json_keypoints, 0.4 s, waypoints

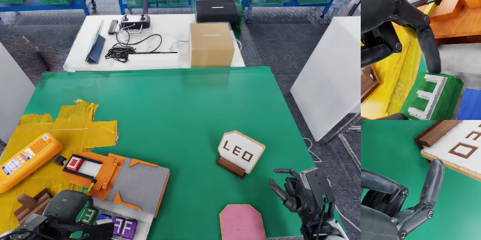R 370 -306 151, 55 78 -30, 74 -62 -27, 36, tips 79 128 64, 55 134 144, 33 95 74, 11 104 76, -11 113 68. L 301 259 46, 2 -1 -100, -91 41 -2, 40, tips 50 -124 95, 3 -140 151, -10 -96 73, -31 -98 75, -50 -97 68. Camera 153 -23 734, 59 -2 -81, -2 -100 1
{"right": {"points": [304.1, -399.3, 186.6, 349.5, -288.2, 158.7, 390.7, -323.0, 143.5], "thumb": [79.3, 127.8, 64.1], "index": [55.3, 133.8, 144.5], "middle": [32.8, 95.5, 73.9], "ring": [10.8, 104.1, 76.3], "little": [-11.4, 113.3, 67.6]}, "left": {"points": [298.5, 260.4, 165.7, 273.5, 271.3, 45.1, 328.1, 246.7, 46.4], "thumb": [50.4, -123.9, 95.3], "index": [2.9, -140.2, 150.5], "middle": [-10.3, -96.1, 73.3], "ring": [-30.9, -97.6, 74.9], "little": [-50.1, -97.2, 68.3]}}

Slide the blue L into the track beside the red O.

{"right": {"points": [303.8, -399.4, 186.8, 346.9, -286.9, 158.8, 391.2, -323.9, 142.6], "thumb": [78.5, 128.2, 63.5], "index": [55.1, 132.6, 144.0], "ring": [10.8, 104.2, 76.1]}, "left": {"points": [298.9, 260.6, 165.7, 267.7, 273.4, 45.0, 334.0, 244.6, 46.5], "thumb": [52.3, -121.9, 99.0], "index": [2.4, -143.9, 151.6], "middle": [-10.2, -96.0, 73.4], "little": [-50.1, -97.2, 68.2]}}
